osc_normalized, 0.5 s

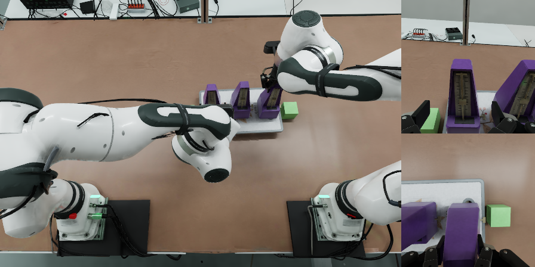R 406 -263 216, 1 -5 -100, 3 -100 5, 49. L 335 -16 225, 87 -1 -49, 2 -100 4, 89. Camera -85 17 1041, 35 2 -94, 0 -100 -2

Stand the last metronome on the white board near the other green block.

[-0.002, 0.003, -0.002, 0.000, 0.000, 0.000, 0.66, 0.000, 0.000, 0.000, 0.000, 0.000, 0.000, -1.00]
